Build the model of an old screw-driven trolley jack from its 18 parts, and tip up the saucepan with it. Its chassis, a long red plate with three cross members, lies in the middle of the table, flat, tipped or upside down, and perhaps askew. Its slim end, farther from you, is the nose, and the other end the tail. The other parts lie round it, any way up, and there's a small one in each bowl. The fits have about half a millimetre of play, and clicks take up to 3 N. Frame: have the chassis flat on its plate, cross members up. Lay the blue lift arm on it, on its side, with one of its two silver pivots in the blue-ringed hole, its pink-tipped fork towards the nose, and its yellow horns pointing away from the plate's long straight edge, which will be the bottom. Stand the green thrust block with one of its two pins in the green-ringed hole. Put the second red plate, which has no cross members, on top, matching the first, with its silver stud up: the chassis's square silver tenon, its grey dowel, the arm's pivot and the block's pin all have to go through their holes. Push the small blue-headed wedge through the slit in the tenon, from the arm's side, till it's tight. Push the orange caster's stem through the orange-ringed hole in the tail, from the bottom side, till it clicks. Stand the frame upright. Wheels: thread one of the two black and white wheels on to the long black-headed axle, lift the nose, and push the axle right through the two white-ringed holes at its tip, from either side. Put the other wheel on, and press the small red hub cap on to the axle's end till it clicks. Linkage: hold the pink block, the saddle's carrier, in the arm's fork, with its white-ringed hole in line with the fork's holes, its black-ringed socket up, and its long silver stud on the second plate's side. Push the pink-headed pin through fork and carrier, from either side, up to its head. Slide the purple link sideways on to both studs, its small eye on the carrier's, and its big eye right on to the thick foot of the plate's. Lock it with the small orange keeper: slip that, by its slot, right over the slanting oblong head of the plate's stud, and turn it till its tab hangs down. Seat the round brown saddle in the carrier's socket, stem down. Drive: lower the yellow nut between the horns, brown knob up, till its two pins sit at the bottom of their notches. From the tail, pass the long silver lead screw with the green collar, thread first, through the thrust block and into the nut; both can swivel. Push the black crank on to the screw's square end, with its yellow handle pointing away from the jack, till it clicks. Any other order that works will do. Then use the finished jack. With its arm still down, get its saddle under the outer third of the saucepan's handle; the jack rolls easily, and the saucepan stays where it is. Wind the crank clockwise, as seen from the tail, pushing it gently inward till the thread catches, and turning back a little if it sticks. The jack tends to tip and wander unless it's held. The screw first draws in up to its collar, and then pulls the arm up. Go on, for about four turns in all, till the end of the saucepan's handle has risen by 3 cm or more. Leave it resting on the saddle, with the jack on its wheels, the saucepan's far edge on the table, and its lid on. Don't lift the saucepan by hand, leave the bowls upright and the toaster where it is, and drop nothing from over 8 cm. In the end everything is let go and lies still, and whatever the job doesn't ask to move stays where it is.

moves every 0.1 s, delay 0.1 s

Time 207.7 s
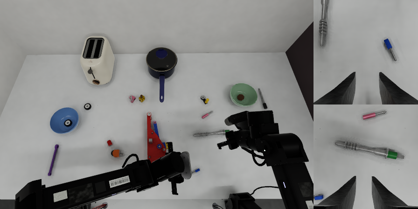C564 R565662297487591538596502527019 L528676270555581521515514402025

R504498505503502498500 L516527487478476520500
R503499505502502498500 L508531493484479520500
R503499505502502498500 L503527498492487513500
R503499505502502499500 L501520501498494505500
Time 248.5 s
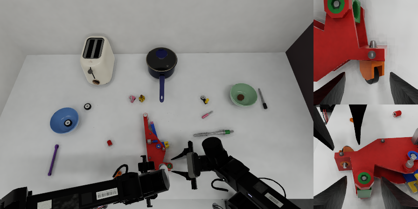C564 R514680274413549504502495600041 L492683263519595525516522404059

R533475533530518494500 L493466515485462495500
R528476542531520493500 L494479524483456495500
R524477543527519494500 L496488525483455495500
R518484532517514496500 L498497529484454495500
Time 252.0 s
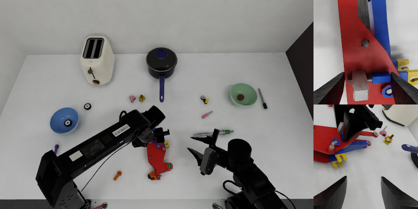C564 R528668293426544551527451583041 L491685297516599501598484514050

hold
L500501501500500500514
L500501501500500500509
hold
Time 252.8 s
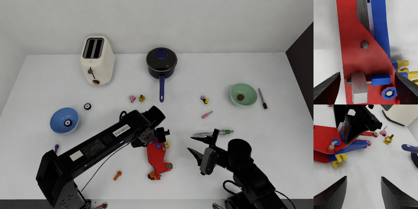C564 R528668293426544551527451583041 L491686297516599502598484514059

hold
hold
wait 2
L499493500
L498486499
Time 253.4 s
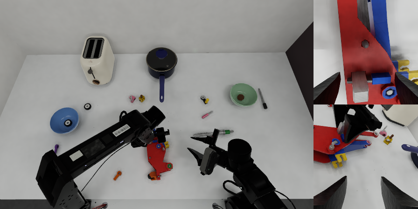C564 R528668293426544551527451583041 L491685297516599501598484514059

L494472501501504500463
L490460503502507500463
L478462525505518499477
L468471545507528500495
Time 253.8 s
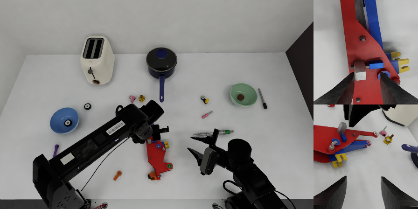C564 R528668293426544551527451583041 L488672301517598503598483503023

L464484558509533501500
L466493559509536501500
L469500560510537501500
L469504561511538501500
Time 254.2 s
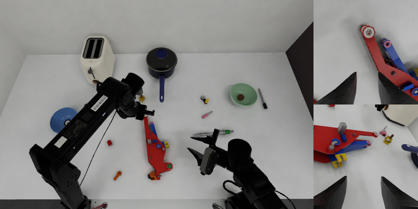C564 R528668293426544551527451583041 L476668322518598507594485468023

L472510559511540501500
L475515558511541502500
L484523543509537502500
L493529528508532501500
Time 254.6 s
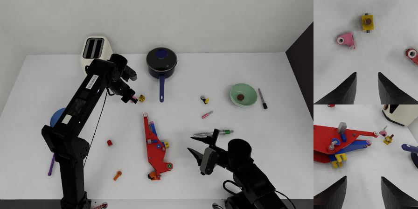C564 R528668293426544551527451583042 L462674347519597512565497424023

L502524514505519499500
L506518507503509497500
L506510502500503497500
L505504500
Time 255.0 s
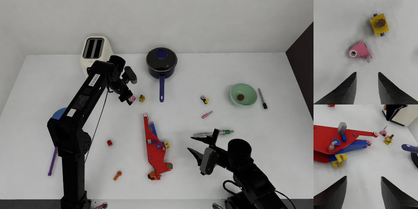C564 R528668293426544551527451583042 L462682351520597512551500414023

L505501500
L505501500
L505501500
L504501500
L503501500
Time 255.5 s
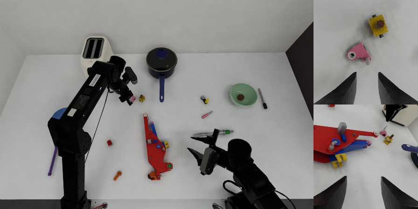C564 R528668293426544551527451583042 L463682350522597512551499414023

hold
hold
hold
hold
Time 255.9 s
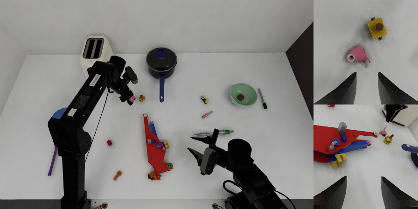C564 R528668293426544551527451583042 L463682351523597512551499414023

L501505500500499500500
L503510501501499501500
L503512502
L502510504
L502508503
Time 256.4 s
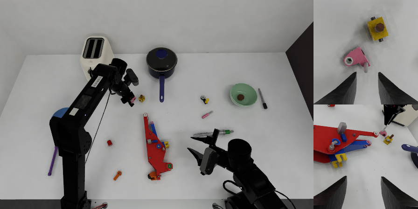C564 R528668293426544551527451583042 L465686351523597513551499414023

L501508503
L500507502
L500507502
L500507502
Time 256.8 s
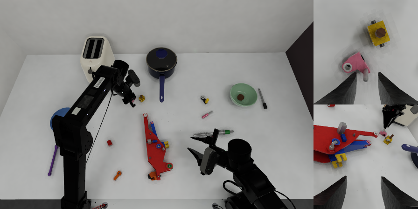C564 R528668293426544551527451583042 L465688352523597513551500414023

L499505501
L499504500
L499502501
L499501501500499501477
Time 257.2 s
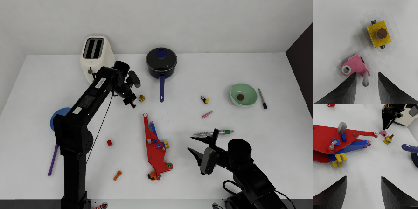C564 R528668293426544551527451583042 L466690352523597513551499414023

L499500501500498501477
L499500501501499501491
hold
hold
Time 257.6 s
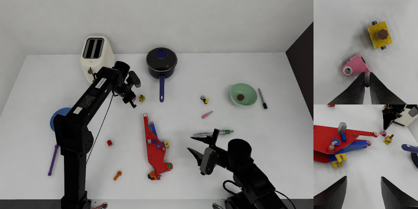C564 R528668293426544551527451583042 L466690352522597513552500414005

hold
hold
hold
hold
hold
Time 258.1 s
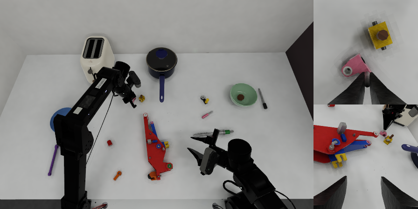C564 R528668293426544551527451583042 L466690352522597513552500414005

L499491500
L500482499500499500496
L507461495502494499496
L514445491505490499496
L528434482507487497496
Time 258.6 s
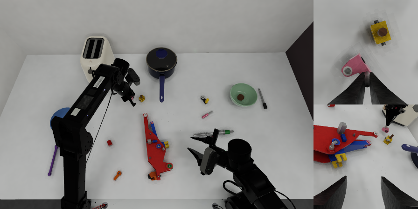C564 R528668293426544551527451583042 L465682351519597516556502417005

L537435475507485496496
L547451466503481497496
L552465461500479498496
L553495457494478503496
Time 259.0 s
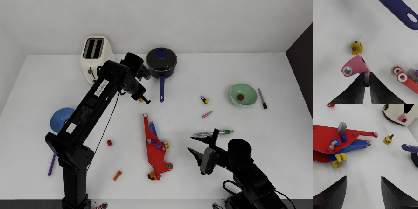C564 R528668293426544551527451583042 L484659340516595528572508432005

L551519457491477507496
L538546462488477514496
L528557467489479517496
L513554478493483516496
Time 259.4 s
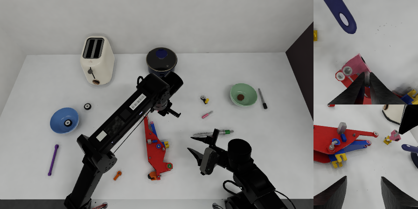C564 R528668293426544551527451583042 L503672324496598518585512449005

L505547484495486513496
L498530494499490508496
L495520497500494504496
L497508501501498501496
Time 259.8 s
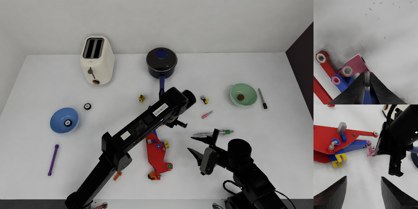C564 R528668293426544551527451583042 L503687319481598511589522459005

L500499503
L500496502
L499497501
L499498501
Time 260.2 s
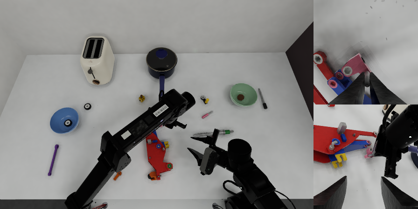C564 R528668293426544551527451583042 L503688320482598512589521460005

L499497501
L499497501
L499498501
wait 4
L500499500501500498496
L499499499502501496496
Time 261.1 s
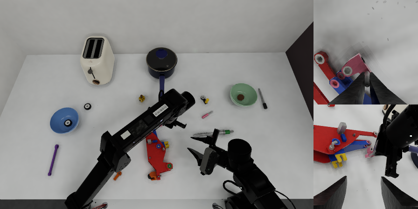C564 R528668293426544551527451583042 L503687320482598512589522460005

L499499499503502494496
L499500499504503492496
L500501499503504492496
L502501500502503493496
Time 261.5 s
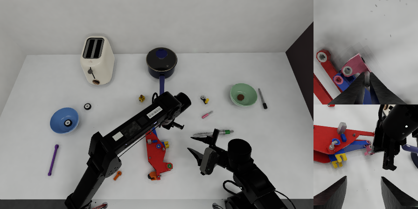C564 R528668293426544551527451583042 L501686319490598518590517459005

L503502500501502496496
L502502499
L501502499
L501502498
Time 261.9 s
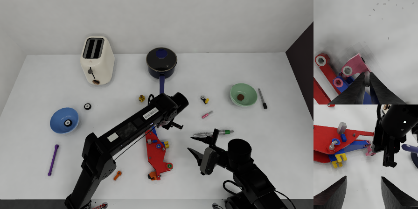C564 R528668293426544551527451583042 L501686320493598519590515459005

L501502498
L501501498
hold
hold
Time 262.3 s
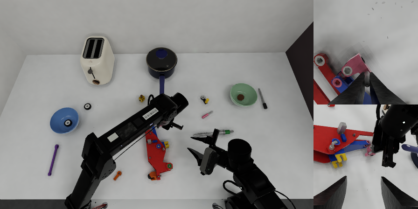C564 R528668293426544551527451583042 L502686319493598519590514458005

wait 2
L497501499
L495501498501501499496
L494500498
L494499499
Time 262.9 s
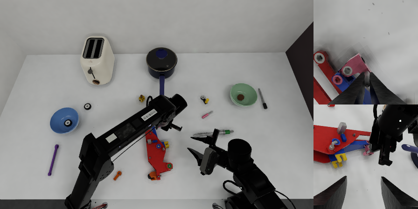C564 R528668293426544551527451583042 L500687318494598519589514457005

L494500500
L495499500
L496499500501500498496
L496500500501499496496
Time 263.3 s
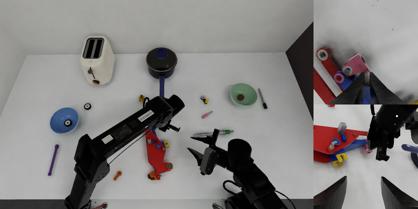C564 R528668293426544551527451583042 L498687317495598519589513457005

L497499501502499494496
L498499501502500494496
L498499501503500493496
L498498500503500492496
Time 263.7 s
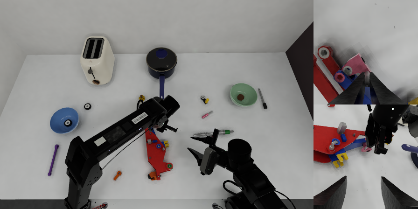C564 R528668293426544551527451583042 L497686317501598522590508458005

L498498501504500491496
L499499501504500491496
L499498501504500491496
L499498501503500491496
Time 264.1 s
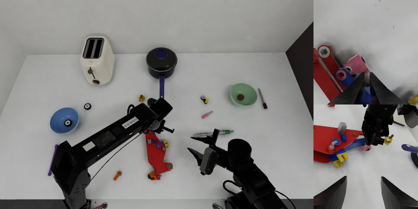C564 R528668293426544551527451583042 L496686316512596526591500458005

L499498501503500492496
L499498501503500493496
L499499501502500494496
L499500501501500496496
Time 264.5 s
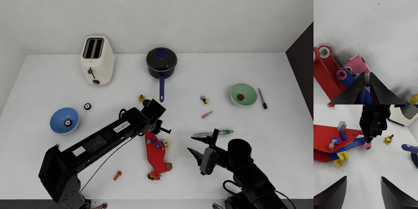C564 R528668293426544551527451583042 L494685316521593530590493458005

hold
hold
hold
hold
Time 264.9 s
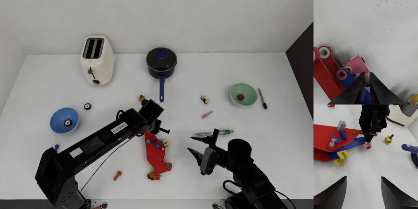C564 R528668293426544551527451583042 L494685316522593530590492458005

L500501501501500498496
L499501501501500496496
L497501500500499496496
L496501500500499496496
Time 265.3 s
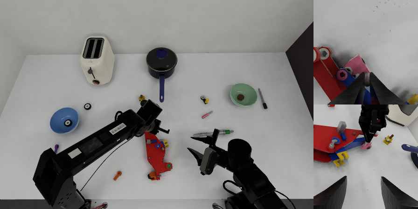C564 R528668293426544551527451583042 L494685316526591531590489458005

L494502499
L493502498
L494502498
L494503498
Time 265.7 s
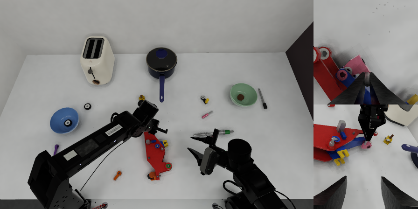C564 R528668293426544551527451583042 L493684316529590532590486458005

L495503498
L495503498
L495503498
L495503498
L496503498
L496503498
L497502499
L497502499
L498502499
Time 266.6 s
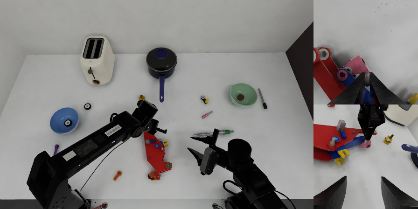C564 R528668293426544551527451583042 L493684316529590532590486458005

L498502499
L498501499
L499501499
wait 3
L501501500498500502496
L502502501497499505496
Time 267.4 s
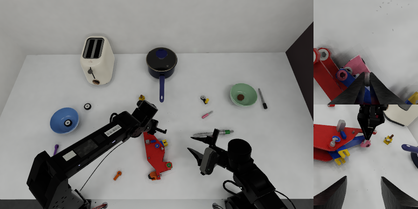C564 R528668293426544551527451583042 L492685316527591531590488458005

L504502502496499507496
L505502503495498509496
L505501504495497509496
L505501504495497509496
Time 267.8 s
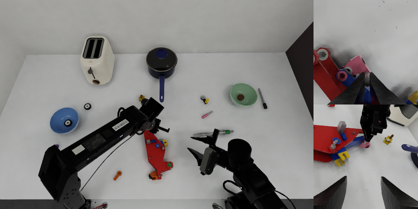C564 R528668293426544551527451583042 L493685316517595526591494459005

L505501504496498507496
L504501503497498506496
L504500503499498503496
L503500503
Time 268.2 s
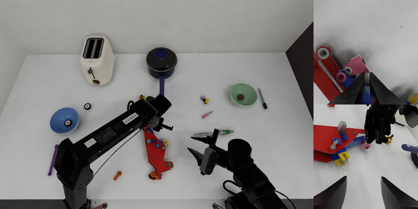C564 R528668293426544551527451583042 L494686317507598520592502462005

L503500502
L503500503
L503500503
L503500502
